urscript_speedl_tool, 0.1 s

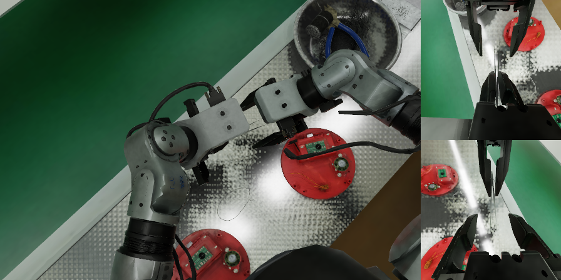R 63 650 241, -72 66 -23, -40 -12 91, 55. L 18 640 218, 53 78 34, 40 13 -91, 6. Camera 729, 0 95 32, 100 0 0

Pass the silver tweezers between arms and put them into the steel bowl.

speedl(in_tool([0.000, 0.000, 0.000, 0.00, 0.00, 0.00]), a=5) # right
rq_move(86) # right
speedl(in_tool([0.014, -0.001, -0.001, 0.00, 0.00, 0.00]), a=5) # left
rq_move(255) # left
